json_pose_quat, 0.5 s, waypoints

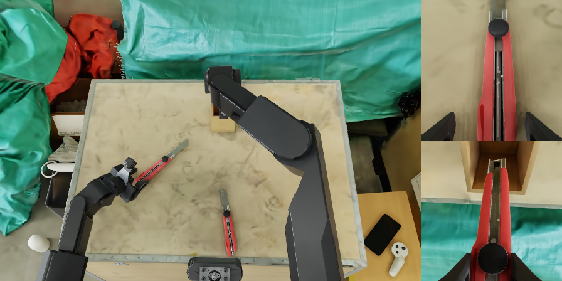R 681 -11 208, 46 -4 -89, -2 100 -5, 31. L 453 254 21, 56 -53 -64, -69 -72 -1, 55. Camera -10 -10 1207, 45 3 -89, 3 -100 -2
{"right": {"position": [0.681, -0.011, 0.208], "rotation": [0.234, -0.017, 0.972, -0.024], "gripper": 0.031}, "left": {"position": [0.453, 0.254, 0.021], "rotation": [0.155, 0.841, -0.339, 0.393], "gripper": 0.055}}

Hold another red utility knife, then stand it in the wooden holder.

{"right": {"position": [0.688, 0.004, 0.150], "rotation": [0.232, -0.017, 0.972, -0.018], "gripper": 0.000}, "left": {"position": [0.453, 0.248, 0.017], "rotation": [0.159, 0.841, -0.341, 0.389], "gripper": 0.056}}
